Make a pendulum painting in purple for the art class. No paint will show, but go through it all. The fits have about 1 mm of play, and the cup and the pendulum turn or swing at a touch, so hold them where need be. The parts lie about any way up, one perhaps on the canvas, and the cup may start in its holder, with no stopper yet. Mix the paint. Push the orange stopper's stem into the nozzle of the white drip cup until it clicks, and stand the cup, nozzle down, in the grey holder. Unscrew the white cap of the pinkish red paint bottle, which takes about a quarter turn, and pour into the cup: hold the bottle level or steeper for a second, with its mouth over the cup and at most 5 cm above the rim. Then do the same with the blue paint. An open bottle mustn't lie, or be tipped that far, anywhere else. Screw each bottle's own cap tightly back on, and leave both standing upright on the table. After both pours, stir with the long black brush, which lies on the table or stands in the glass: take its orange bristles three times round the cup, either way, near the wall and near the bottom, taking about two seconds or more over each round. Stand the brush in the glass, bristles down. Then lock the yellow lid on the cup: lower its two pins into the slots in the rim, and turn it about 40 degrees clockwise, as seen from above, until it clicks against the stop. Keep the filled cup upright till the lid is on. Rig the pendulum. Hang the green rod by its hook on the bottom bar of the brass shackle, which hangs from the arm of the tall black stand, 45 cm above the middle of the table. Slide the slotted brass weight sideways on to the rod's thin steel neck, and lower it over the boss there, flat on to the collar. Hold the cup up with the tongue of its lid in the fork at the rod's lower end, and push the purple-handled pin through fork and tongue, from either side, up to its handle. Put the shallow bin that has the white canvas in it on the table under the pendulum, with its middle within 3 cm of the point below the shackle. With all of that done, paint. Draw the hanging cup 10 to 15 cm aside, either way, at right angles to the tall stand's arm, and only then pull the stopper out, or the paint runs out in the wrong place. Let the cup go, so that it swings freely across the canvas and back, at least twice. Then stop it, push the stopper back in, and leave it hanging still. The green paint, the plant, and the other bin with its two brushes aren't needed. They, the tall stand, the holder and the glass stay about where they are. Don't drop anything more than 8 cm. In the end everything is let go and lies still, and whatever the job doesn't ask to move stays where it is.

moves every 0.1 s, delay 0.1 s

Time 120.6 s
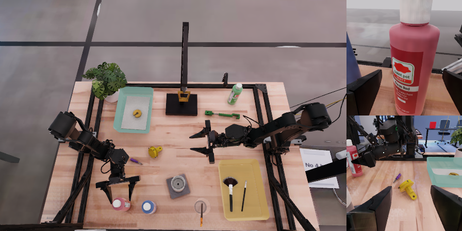C565 R513716317402518499499499600045 L439736260514522404401499485073

L501501495
L501502496
L501502496
L501501496
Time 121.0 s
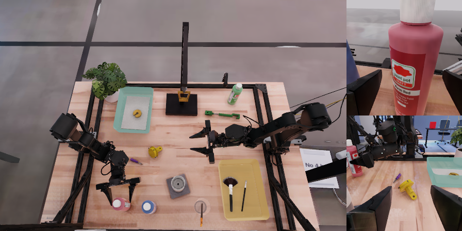C565 R513716317402518499499499600045 L440737258514522404401499485073

L501500496
L501501497
L501501496
L500502496
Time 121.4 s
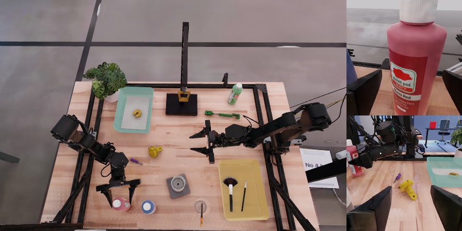C565 R513716317402518499499499600045 L440737257514522404401499485073

L501501496
L501501497
hold
hold
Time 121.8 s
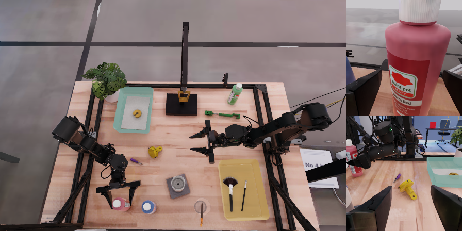C565 R513716317402518499499499600045 L440737255514522404401499485073

hold
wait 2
L500500500500500500463
L500500500500500500463
L501500500500500500475
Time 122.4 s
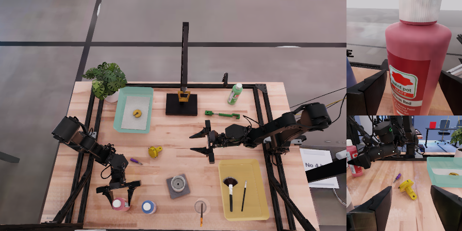C565 R513716317402518499499499600045 L440737255514522404401499485048

L500500500500500500489
L500500500500500500489
L500500500500500500489
L500494500
L500488500
L500485500
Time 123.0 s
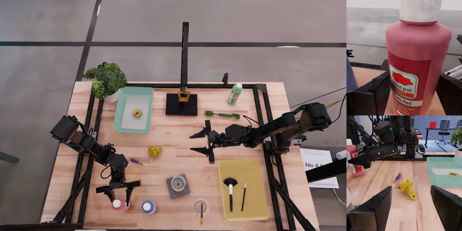C565 R513716317402518499499499600045 L440736256514523404401498485047

L500484500
L501484500
L501483499
L500485500
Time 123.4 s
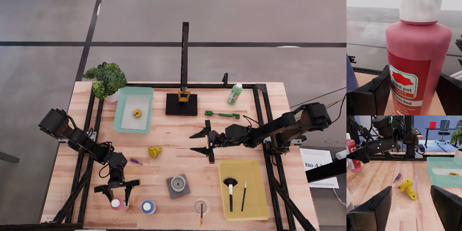C565 R513716317402518499499499600045 L440729256515523404401498485047

L500491500
L500497499
L500498499
hold
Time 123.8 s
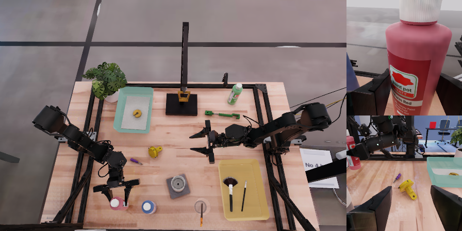C565 R513716317402518499499499600045 L440728256515523404401498485047

hold
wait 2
R501496501495503495500
R502492503489507491500
R503492505486509488500
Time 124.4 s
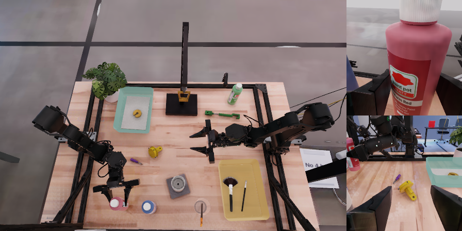C565 R513715317403525503504505600045 L440728255514523404401498485047

R503490505486509489500
R503490504487508489500
R503491504486509489500
R504490504486509489500
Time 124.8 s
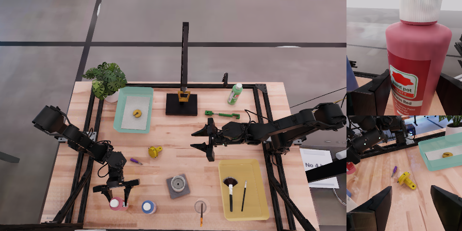C565 R514711319409540509519522596045 L440728255514523404401498485047

R504491504487509488500
R503490504487508489500
R503491504487508489500
R503491504486509489500
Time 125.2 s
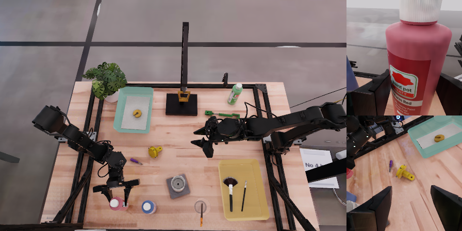C565 R516707321417555511535535587045 L440728255514523404401499485047

R504491503486509488500
R504491503486508488500
R504491503487508488500
R503492503487508489500
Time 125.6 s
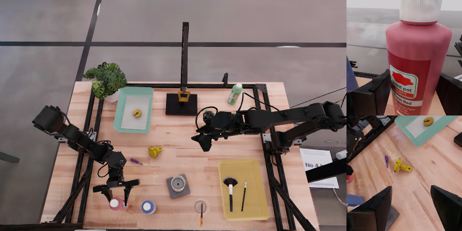C565 R517703322429569509551543574045 L440728255514523404401499485047

R503492504486509489500
R504491504486509488500
R504491503487508488500
R502495501492505493500
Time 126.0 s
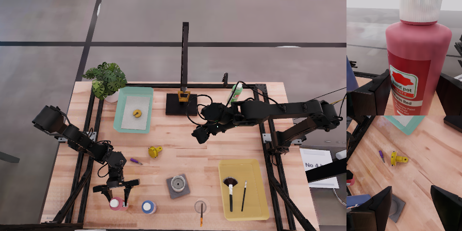C565 R519699323441581503567546558045 L440728255514523404401499485047

R501499501497502498500
hold
hold
hold
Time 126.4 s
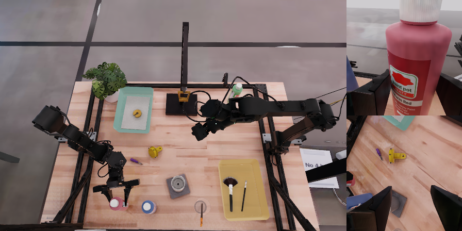C565 R519699323443582502569547555045 L440728255514523404401499485047

hold
L505499503501497501490
L515499512503492503490
L527499523505486505490
L533500532506481507490
L531499535506480507490
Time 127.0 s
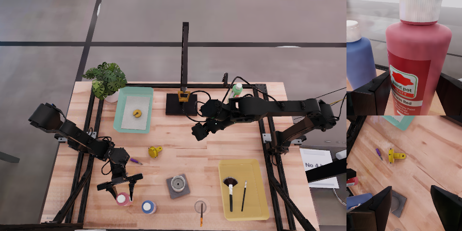C565 R519699323443582502569547555045 L449728263529530409406494468047

L525499533505483507490
L515499522504489504490
L505499509502495502490
hold
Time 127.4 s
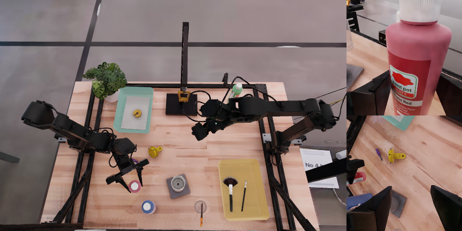C565 R519699323443582502569547555045 L456727272542538417413491451047

hold
hold
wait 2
L505500502500498501490
L518500508502493503490
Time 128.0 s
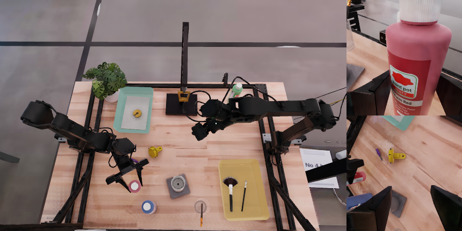C565 R519699323443582502569547555045 L456727272542537418413491451047

L536500518504485506490
L550502529507478510490
L558502540508472512490
L560501550510468513490
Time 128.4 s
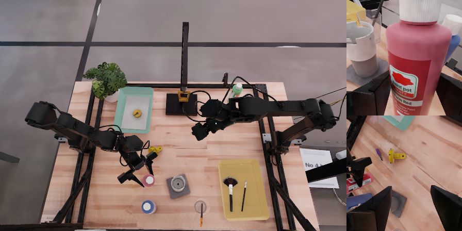C565 R519699323443582502569547555045 L475728282558550436431487429047

L557500558510467513490
L550499563510467513490
L541498565510468512490
L531496563510470511490
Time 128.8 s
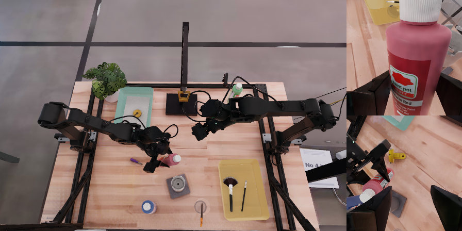C565 R519699323443582502569547555045 L496727306568568474472492404047

L522495555509475509490
L513496543507481507490
L507497526504489504490
L502499511502496502490
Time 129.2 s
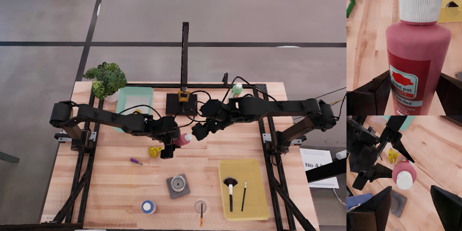C565 R519699323443582502569547555045 L503726323565576500499501400047

L500501502
hold
hold
hold
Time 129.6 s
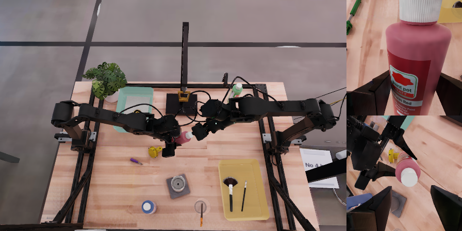C565 R519699323443582502569547555045 L503726323564577501500501400047

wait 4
R497504499
R494508499
R494511499
R495509500
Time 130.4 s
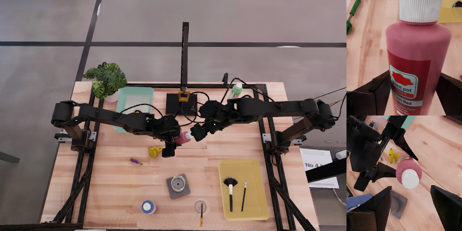C565 R517701323443582502569547556045 L503726323564577501499501400047

R497506501
R496505500
R496506500
R497505500
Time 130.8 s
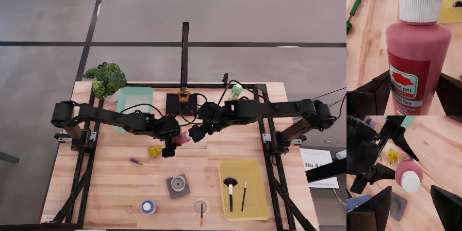C565 R516703323443582502569547556045 L503726323564577501499501400047

R498504500499499500500
R497504500
R497505500
R497505500
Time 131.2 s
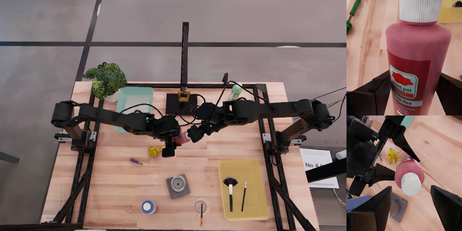C565 R515705323442582501568548555045 L503726323564577501499501400047

R497504500
R497504500
R498503500
R498503500
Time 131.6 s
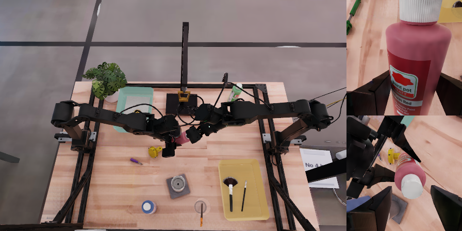C565 R514706323442582501568548556045 L503726323564577501499501400047

R498504500
R497504500
R497505501
R497504500
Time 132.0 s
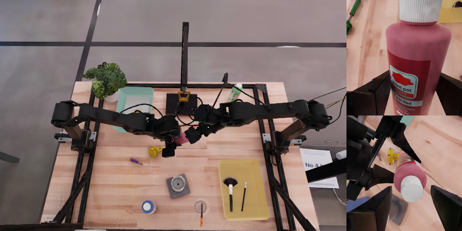C565 R513708323443582501568548556045 L503726323564577501499501400047

R498504500
R498504500
R497503501
R498503500
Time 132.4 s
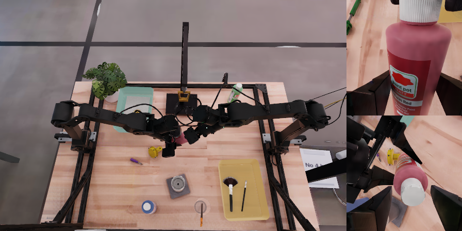C565 R512709323443582501568548556045 L503726323564577501499501400047

hold
hold
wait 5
R501501499
R501502500500500500467
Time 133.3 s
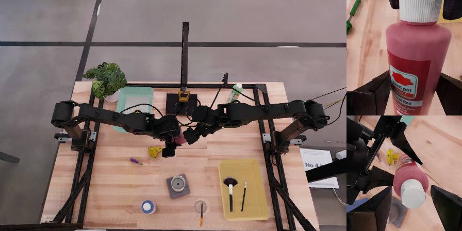C565 R512710323443582501568547556045 L503726323564577501499501400047

R500500500500500500467
R500499500500500500479
R499499500500500501487
R500500500500500500487
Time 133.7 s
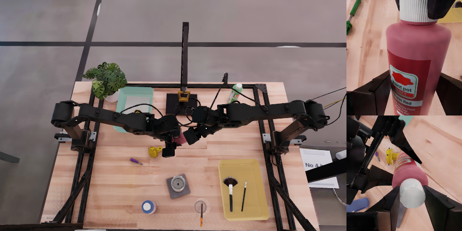C565 R512710323443582501568547556026 L503726323564577501500501400047

R500499500500500500487
R500499500505494500490
R499499500511487501490
R500500500513484501490
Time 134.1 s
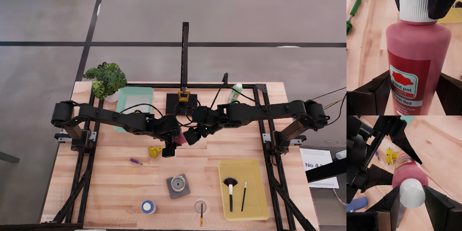C565 R512710323443582501564543564026 L503726323564577501500502400047

R500501500513484500490
R500500500513483500490
R500500500513483500490
R500500500513484500490
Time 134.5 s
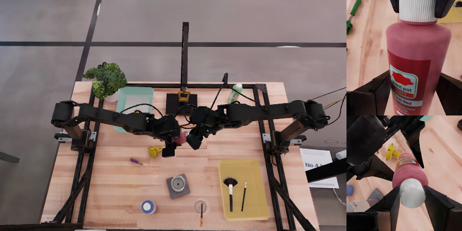C565 R512710323442582502545530584026 L503726323564577501500502400047

R500499500513484500490
R500500500513484500490
R500500500512483500490
R500500500512484499490
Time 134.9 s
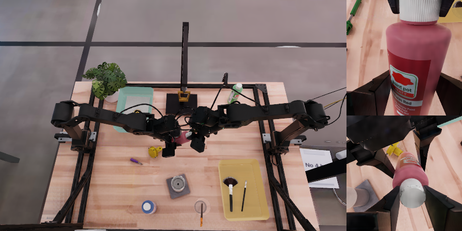C565 R512710323442582502525515596026 L503726323564577501500502400047

R500500500513484500490
R500500500513484500490
R500500500513483500490
R500499500513483500490
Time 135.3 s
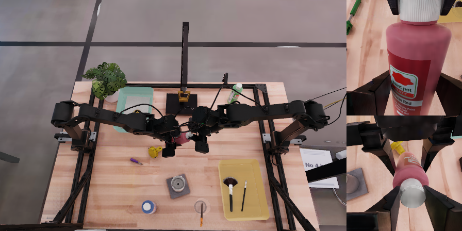C565 R512710323442582502501499600026 L503726323564577501500502400047

R500499500513484500490
R500499500512484500490
R500499499512484500490
R501498500513484500490
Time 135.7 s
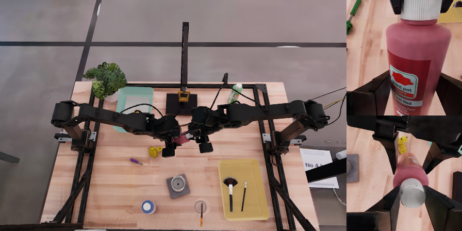C565 R512710323442582502478482596026 L503726323564577501500502400047

R501498500513483500490
R501499500513483500490
R501499500513483500490
R501499499512484500490
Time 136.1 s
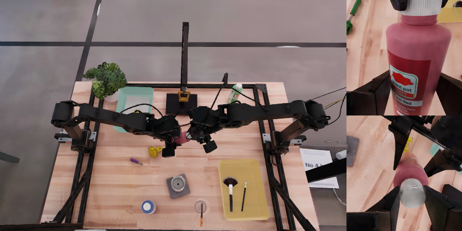C565 R512709323442582502456467584026 L503726323564577501500502400047

R501499499512484500490
R501499500512484500490
R500499500513483500490
R502497499508490500490
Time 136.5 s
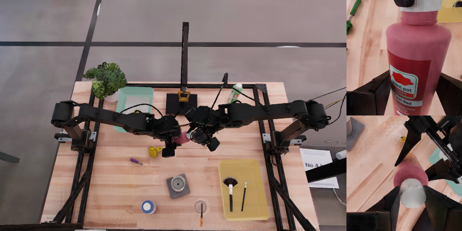C565 R512709323442581502439455565026 L503726323564577501500502400047

R504495499502497500490
R505494500
R505494500
R506491500
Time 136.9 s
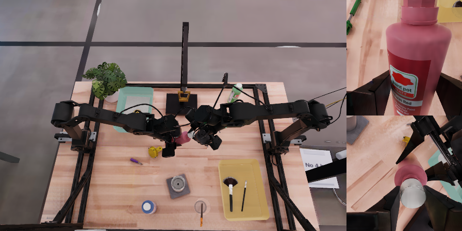C565 R514707323442581502437454562026 L503726323564577501500501400047

R508489500
R509488500
R510488500
R510488500
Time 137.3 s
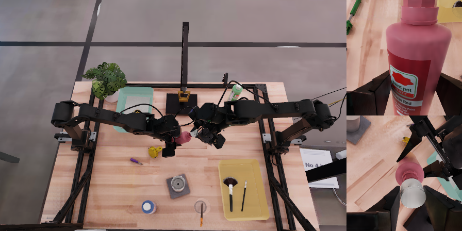C565 R517702323442581502437454562026 L503726323564577501500501400047

R508490499
R504494499
hold
hold
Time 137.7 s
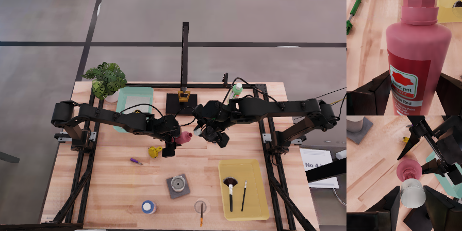C565 R519699323442581502437453562026 L503726323564577501500501400047

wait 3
L501499498501501499490
L502500493506505497490
L503501485512511495490
L504500478518516494490
